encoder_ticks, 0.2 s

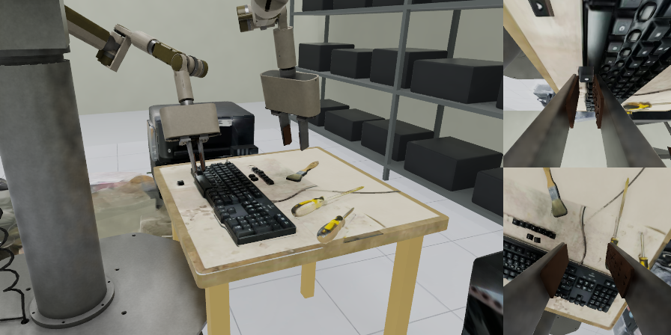R joints -15 77 -81 -113 -76 -131, 554 -96 153, 20 8 -98, 36 -93 -1, 46. L joints 33 58 -96 104 -47 32, 347 52 67, 0 -53 -85, 100 -1 1, 16. Camera 112 -884 421, 36 87 -35, 92 -38 0
1879,2923,1127,763,1181,563,46,2422,2708,960,3231,1508,2408,16

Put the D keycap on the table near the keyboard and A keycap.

1879,2923,1127,763,1181,563,45,2465,2738,934,3329,1512,2313,12
